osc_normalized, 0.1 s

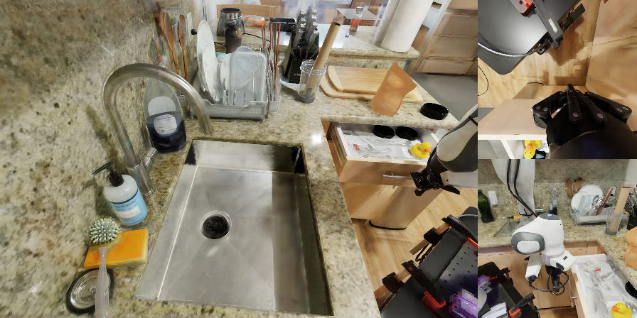R 310 -172 75, 3 -3 -100, 66 75 0, 1. Camera 264 627 680, 59 -43 -68, -58 -82 2

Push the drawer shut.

[-0.002, 0.000, 0.004, 0.000, 0.000, 0.000, 0.99]
